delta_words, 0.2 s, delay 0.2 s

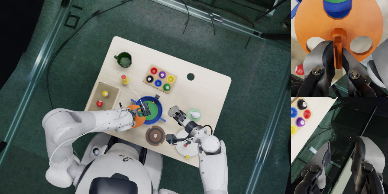R 128 1165 29, -62 50 61, -35 -87 35, 29. L -74 1370 1, 16 98 6, 32 1 -95, 8. Camera 1535, 0 100 8, 100 0 0

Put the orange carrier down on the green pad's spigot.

R right 0 tipaway 0 open 1 L right 45 down 10 away 18 tipaway 0 close 8
